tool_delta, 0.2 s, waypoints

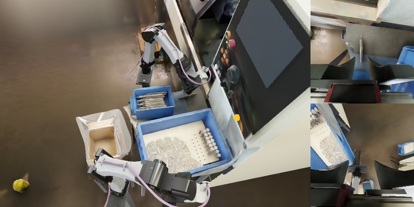R 76 913 153, 45 89 -7, -12 -1 -99, 87. L 210 1147 818, 46 88 15, 31 0 -95, 42. Camera 1223, 0 85 53, 100 0 0

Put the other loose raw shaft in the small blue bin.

R500500500 L498499507501498500499
